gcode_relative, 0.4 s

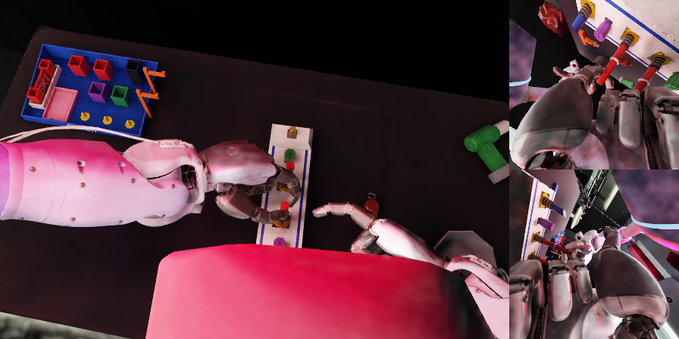R 280 -57 156, -21 93 -31, -96 -14 24, 94, tips -65 -36 198, -66 -149 200, -28 -75 101, -8 -76 93, 11 -84 84. L 346 7 131, -32 -63 -71, 89 -46 1, 11, tips -43 86 191, -43 104 191, -28 79 96, -7 80 91, 13 87 82. Camera 172 37 790, 34 4 -94, 13 -99 0

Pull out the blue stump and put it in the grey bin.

T1 G91 G1 X-10.7 Y19.4 Z-4.8 A-2.9 B-3.8 C7.7 S94.0
T2 G91 G1 X0.0 Y0.0 Z0.0 A0.0 B0.0 C0.0 S0.0
